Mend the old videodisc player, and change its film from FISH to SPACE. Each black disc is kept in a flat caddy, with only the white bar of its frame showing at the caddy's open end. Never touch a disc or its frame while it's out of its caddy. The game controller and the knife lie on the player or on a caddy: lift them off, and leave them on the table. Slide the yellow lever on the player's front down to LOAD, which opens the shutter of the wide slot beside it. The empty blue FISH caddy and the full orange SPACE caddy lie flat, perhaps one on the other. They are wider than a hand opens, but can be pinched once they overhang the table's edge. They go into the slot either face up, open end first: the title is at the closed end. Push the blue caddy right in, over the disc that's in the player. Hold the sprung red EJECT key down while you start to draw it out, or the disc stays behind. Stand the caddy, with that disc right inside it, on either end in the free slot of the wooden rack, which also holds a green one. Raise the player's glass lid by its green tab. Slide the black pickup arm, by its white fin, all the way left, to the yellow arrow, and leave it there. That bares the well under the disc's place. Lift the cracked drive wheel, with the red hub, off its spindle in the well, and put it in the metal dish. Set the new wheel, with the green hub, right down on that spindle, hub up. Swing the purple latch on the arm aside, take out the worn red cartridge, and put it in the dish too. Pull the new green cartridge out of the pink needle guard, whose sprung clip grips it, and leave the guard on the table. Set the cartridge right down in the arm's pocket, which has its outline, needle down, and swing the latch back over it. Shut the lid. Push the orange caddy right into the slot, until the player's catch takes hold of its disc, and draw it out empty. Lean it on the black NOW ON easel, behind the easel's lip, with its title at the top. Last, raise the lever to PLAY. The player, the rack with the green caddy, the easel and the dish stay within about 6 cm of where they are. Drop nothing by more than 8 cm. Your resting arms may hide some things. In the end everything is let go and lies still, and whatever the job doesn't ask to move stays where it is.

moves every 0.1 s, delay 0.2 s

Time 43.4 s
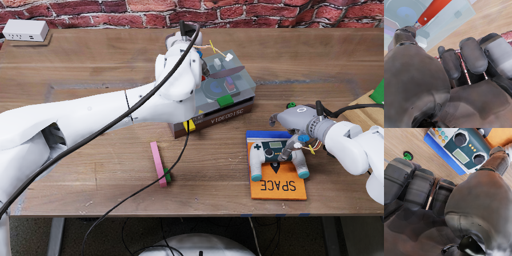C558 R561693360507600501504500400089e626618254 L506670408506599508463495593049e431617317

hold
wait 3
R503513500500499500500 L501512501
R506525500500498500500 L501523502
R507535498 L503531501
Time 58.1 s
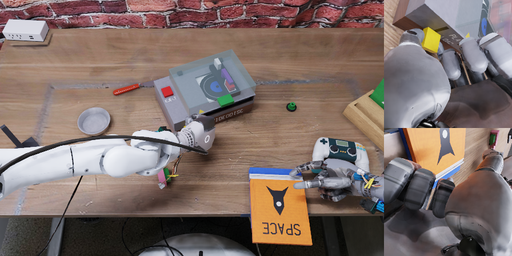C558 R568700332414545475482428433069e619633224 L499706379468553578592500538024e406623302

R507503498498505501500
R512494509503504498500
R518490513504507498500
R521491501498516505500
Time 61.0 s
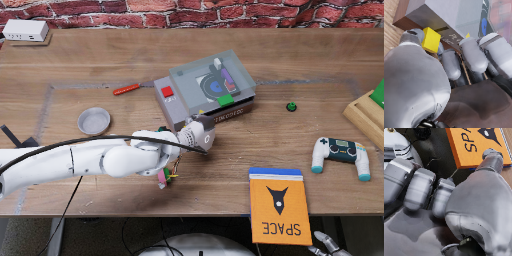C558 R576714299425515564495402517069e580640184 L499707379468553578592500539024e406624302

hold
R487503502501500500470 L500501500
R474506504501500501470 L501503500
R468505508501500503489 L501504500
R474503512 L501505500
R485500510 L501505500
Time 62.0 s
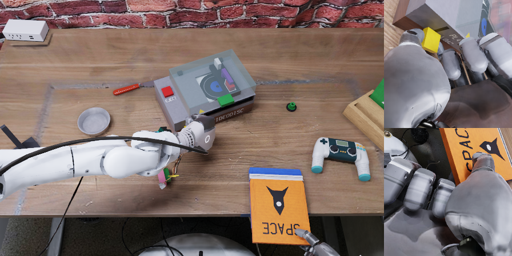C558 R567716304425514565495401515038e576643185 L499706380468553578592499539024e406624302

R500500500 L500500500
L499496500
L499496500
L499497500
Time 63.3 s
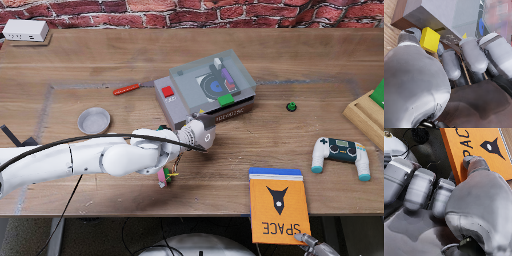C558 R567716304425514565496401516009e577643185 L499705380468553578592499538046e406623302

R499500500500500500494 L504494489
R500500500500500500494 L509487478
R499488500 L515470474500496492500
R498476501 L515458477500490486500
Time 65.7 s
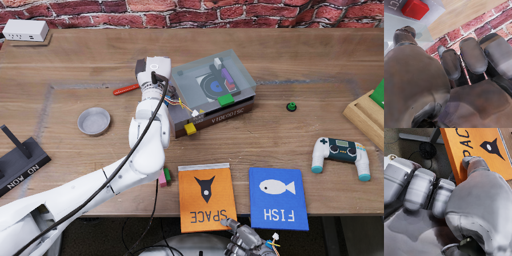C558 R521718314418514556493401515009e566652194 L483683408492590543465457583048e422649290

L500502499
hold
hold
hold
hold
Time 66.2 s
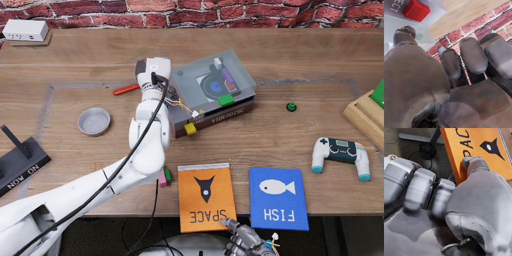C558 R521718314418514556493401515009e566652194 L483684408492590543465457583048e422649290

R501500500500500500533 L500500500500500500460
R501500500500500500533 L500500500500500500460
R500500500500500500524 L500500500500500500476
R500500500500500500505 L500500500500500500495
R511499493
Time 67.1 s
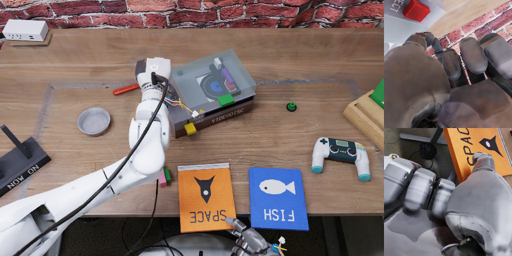C558 R527717310418513556494401515038e569648189 L483684408492590543465457583000e422649290

R555497477500512499500
R558498478500515498500
R558497481500516498500
R559496485500517498500 Le502504496
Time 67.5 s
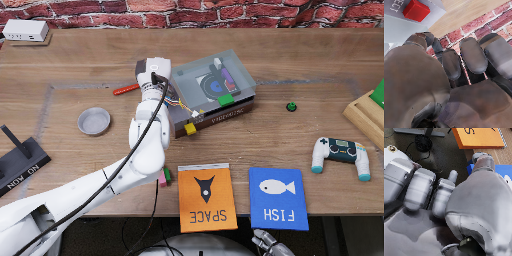C558 R547715302427513567496401515038e570638180 L483684408492590543465457583000e422650290

R560495487500518499500 Le502504495
R553499497501519499500
R547504505501520499500
R517509514501512500500e488511506
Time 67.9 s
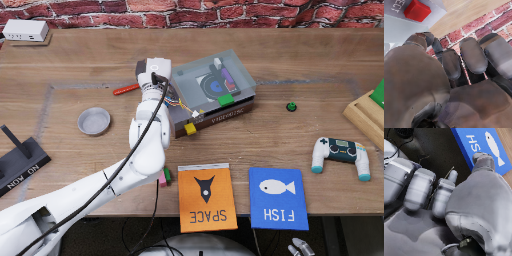C558 R569714297446513583498401515038e564632174 L483684407493590543465458583000e422650289

R492511519500504499500e495515510
R484507513
R491502505
hold
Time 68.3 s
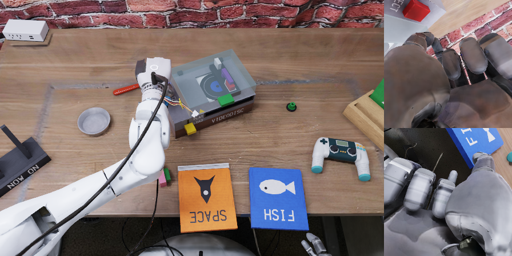C558 R571717303456513589499401514038e561635175 L483684408492590543465457583000e422650289

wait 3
Re513496498
Re528492497
R499501498e535489497
R498501498e537488499
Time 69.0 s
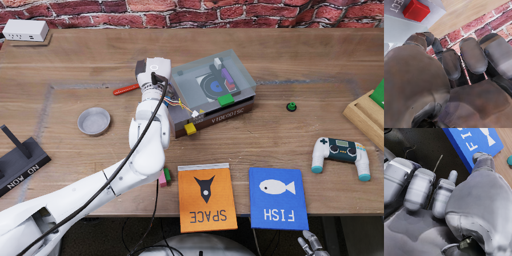C558 R571717303456513589499401514038e565634176 L483684408492590543465457583000e422650289

Re540487502
R499502499e544486504
R500502498e546485507
R500502498e546484510
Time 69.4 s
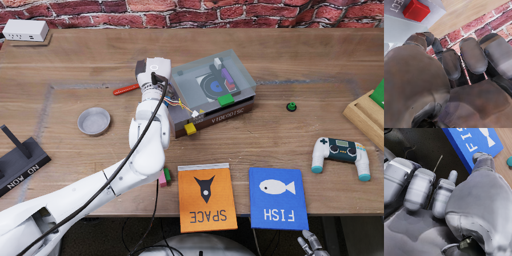C558 R571717304456513589499401514038e577631176 L483684408492590543465457583000e422650289

R500502497e546484513
R500502497e546484517
R500503497e545484520
R501503498e544485523
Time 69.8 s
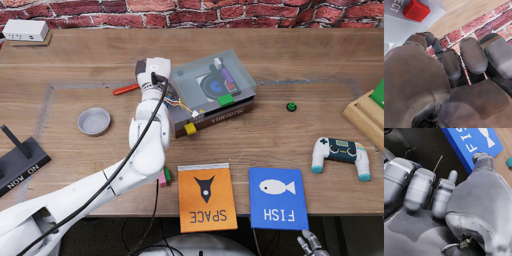C558 R571716304455513589499401513038e590627179 L483684408492590543465457583000e422650289

R501502498e541486524
R502502498
R501502497
R502501499
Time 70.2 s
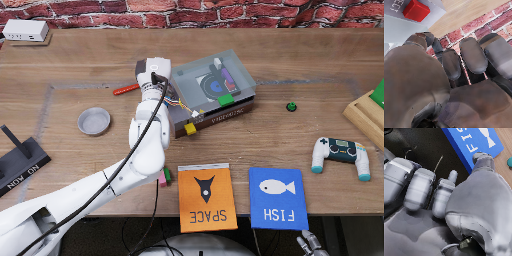C558 R570717303455513589499401514038e600623184 L483684408492590543465457583000e422650289

hold
hold
hold
hold
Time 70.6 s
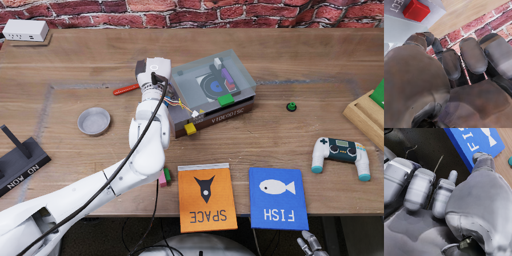C558 R571717303456513589499401514038e603622185 L483684408492590543465457583000e422650289

hold
hold
hold
hold
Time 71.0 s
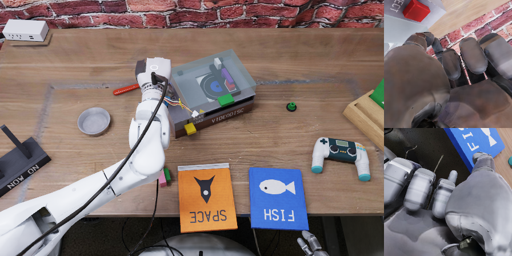C558 R571717303456513589499401514038e603623186 L483684408492590543465457583000e422650289

R494503511
R488506523500500501500
R486503529
R488502525
R493501514
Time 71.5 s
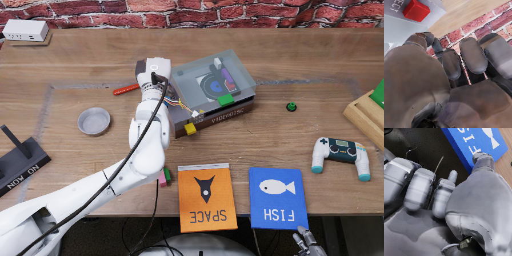C558 R568719309456514589500401515038e603627189 L483684408492590543465457583000e422650289

R497500506
hold
hold
hold
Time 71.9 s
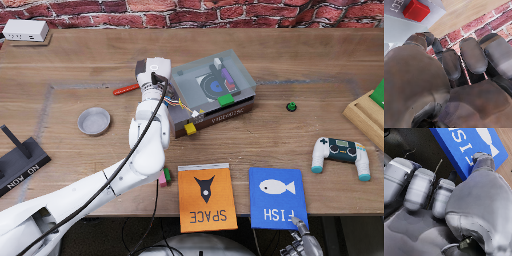C558 R566719313456513589500401515038e602631192 L483684408492590543465457583000e422650289

hold
R500499500500500500461
R500499500500500500461
R500499500501500500490
R500500500500500500493
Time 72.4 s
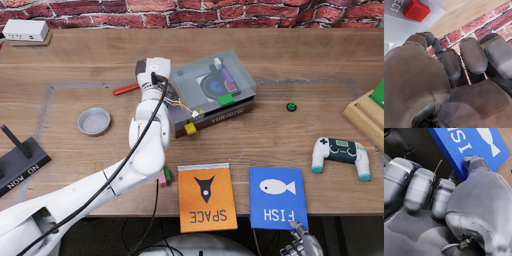C558 R566719313456513589500401514009e602631192 L483684408492590543465457583000e422650289

R500500500500500500493
R500500500500500500493
R500488501
R499477501
R496465511503497500493
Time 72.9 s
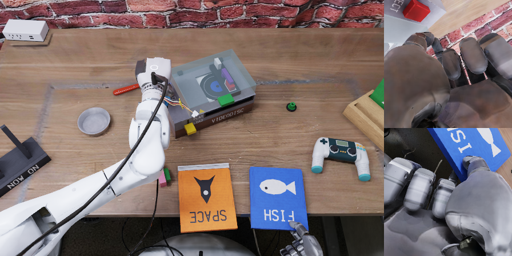C558 R566718312456513589500401515009e603630192 L483684408492590543465457583000e422650289

R494461520504494501493
R491465537506489500493
R488471549508485499493
R487480559509483500493
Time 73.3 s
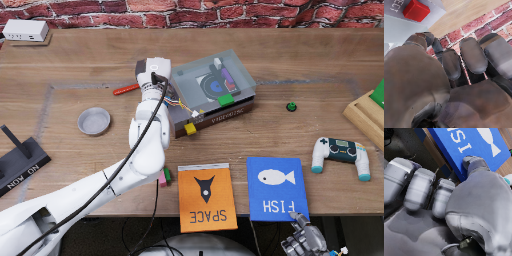C558 R563706319448510585500401512009e608628197 L483684408492590543465457583000e422650289

R488489561508483500493
R490499562505484499493
R489507560502485499493
R491509551501488500493
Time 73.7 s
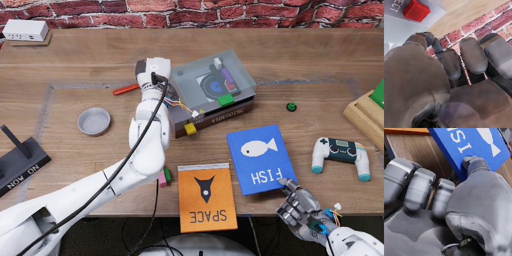C558 R557702341429502570499400502009e615633215 L483684408492590543465457583000e422650289

R492509541500491500493
R495507522499496500493
R499501509
hold
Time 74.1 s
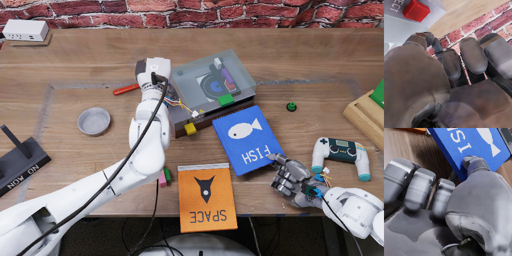C558 R554705357421503561498400502009e617637233 L483684408492590543465457583000e422650289

hold
hold
R499501505498499499493
R498501510496499499493
R497498514497499499493
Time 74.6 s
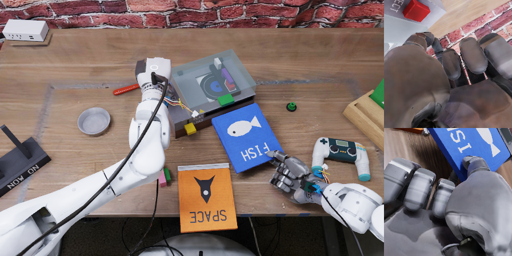C558 R554706357420504560498400504009e617638236 L483684408492590543465457583000e422650289

R496498514498500500493
R495499512
R495499511
R496497510
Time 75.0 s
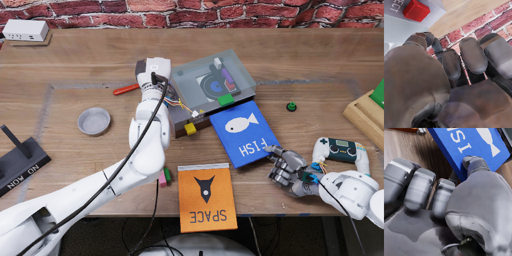C558 R553705362420506560498400508009e616640241 L483684408492590543465457583000e422650289

R496495509
R497496508
R497498508
R498501505500500499493
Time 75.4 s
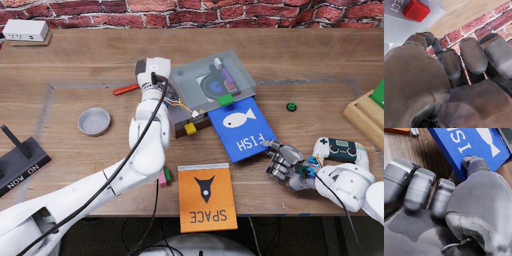C558 R551704365420506560498400508009e615641243 L483684408492590543465457583000e422650289

R498501504
R498500505
R498500505
R498496504497500499494
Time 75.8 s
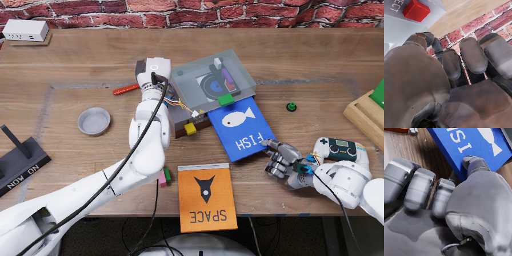C558 R551705367420507560497400508009e614642245 L483684408492590543465457583000e422650289

R498490505494500498494
R499492505496499498494
R500497503
hold
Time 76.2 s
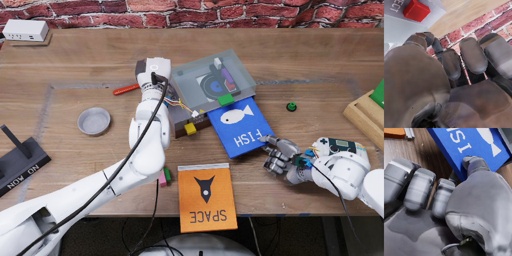C558 R550703368420512559495401513009e614642248 L483684408492590543465457583000e422650289

hold
hold
R499497502499500499494
R498494504497500498494
R496493509497500498494
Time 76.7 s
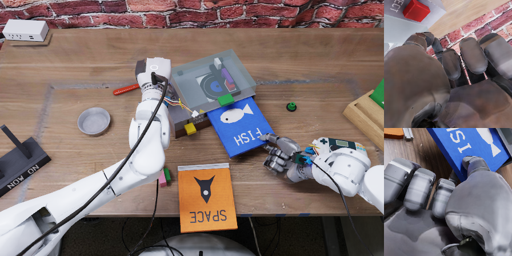C558 R550703368420513559495401514009e614642250 L483684408492590543465457583000e422650289

R495494512498500499494
R492496516e498496521
R491497520e497496523
R491498521
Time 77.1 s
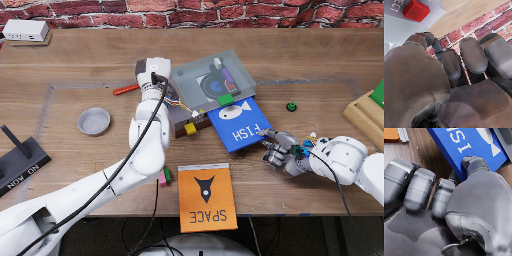C558 R548701372421516559493402518009e613642255 L483684408492590543465457583000e422650289

R491499520
R495499512
R498499504e501497506
Re503496503
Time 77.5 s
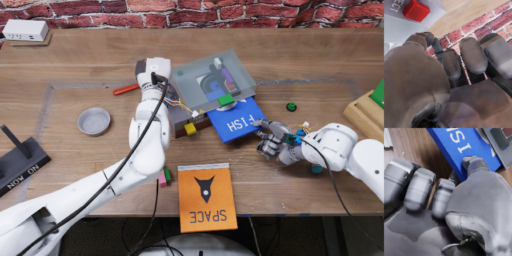C558 R545701379420516558493402518009e611641262 L483684408492590543465457583000e422650289

hold
hold
hold
R497499507
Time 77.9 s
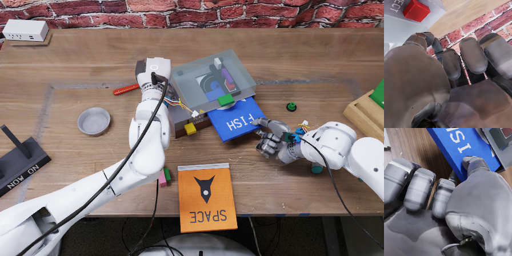C558 R545701379420516558493402518009e611641264 L483684408492590543465457583000e422650289

R494499513
R491499521
R490499524
R490498526e490495527
R490498526e491493527
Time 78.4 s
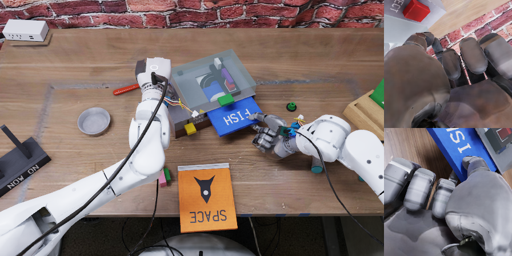C558 R542701386420516558493402518009e608642269 L483684408492590543465457583000e422650289

R492498520
R494498514
R496498511
R497498510
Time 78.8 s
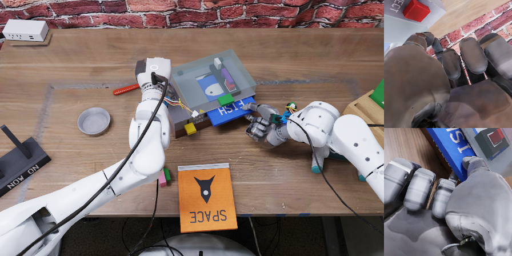C558 R539701393420516558493402518008e605641276 L483684408492590543465457583000e422650289

R498498507e501494508
R499498503e503494505
R500497503
R500497503
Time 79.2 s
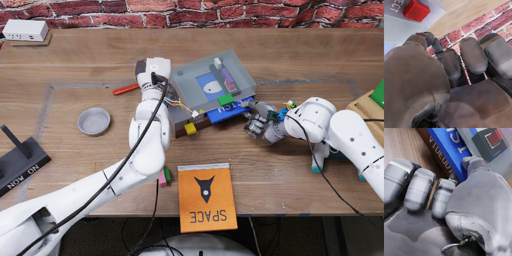C558 R538701395420517558493402518008e604640278 L483684408492590543465457583000e423651289

R500497503
R500497503
R500497503
R500497503
R500497503
R500497503
R500497503
R500497503
R500497503
R500497504 L500510500
R500497504 L500520500499501500500
R500497503 L499525498
R500497503 L498521500
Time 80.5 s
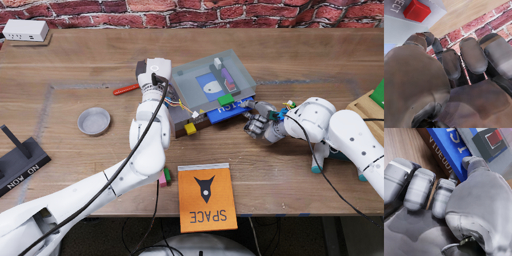C558 R538701395420517558493402518008e604639279 L484688408493590543466458584000e423651288

R500497503e504493504 L500516500
R500497503e505492505 L499514500
R500497503 L499512500
R500497503 L498515499
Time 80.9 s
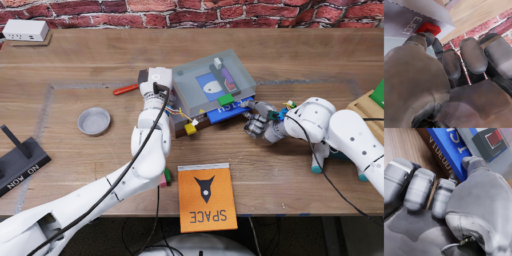C558 R538701395420517558493402518008e605638279 L483694408493590543466457584000e425653286

R500497503 L498512499
R500497503 L498510498
R500497503 L498510497
R500497503 L498510497
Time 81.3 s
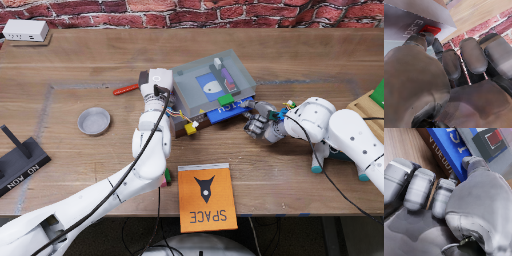C558 R538701395420517558493402518008e606638279 L484695408493589544466456583000e426654286

R501499501 L498510496
R501500499 L498510496
R502502496 L498510496
R503504494e507494498 L498510496
R504503492e509493496 L498510496
R504504489 L498510496
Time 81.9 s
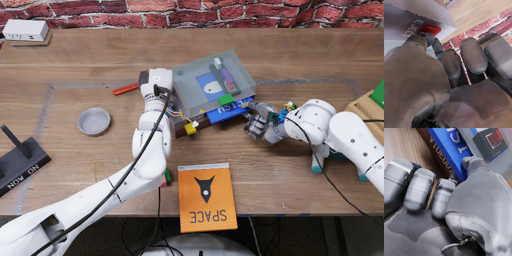C558 R539701394420515559494402517008e607637278 L484695408493589544466456583000e426654286

R505503486 L498510496
R506503484 L498510496
R507503483 L498502496
R508503482 L498494496
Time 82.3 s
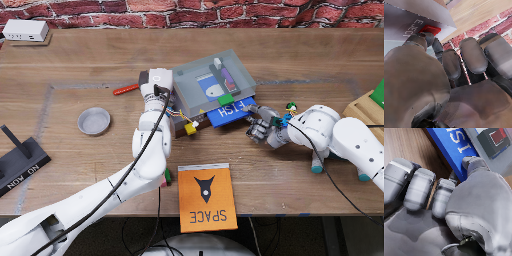C558 R541701390420515559493402517008e610635275 L484695408493589544466456583000e426654286

R505503488 L498486497
R502503494 L499481499
R500503498e503494503 L501476501
R500503498e503493503 L501475501
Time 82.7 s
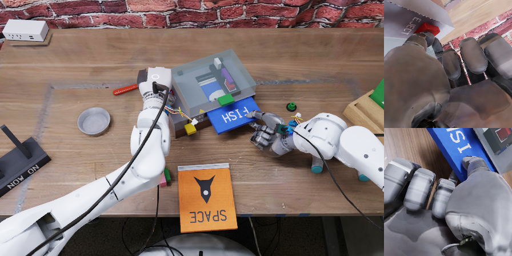C558 R542701386420515559493402517008e613634272 L483691407493591541465459584000e424652287

R501503498 L500486501
R500503498 L500494501
R501502498
R501502498
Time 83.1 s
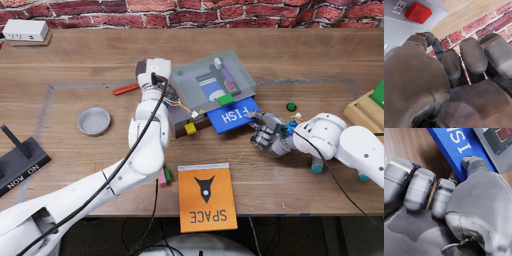C558 R542701386420515559493402517008e614633273 L483685407493590542466458584000e422651289

R500502498
R500502499
R500502499
R500502499
R500502499
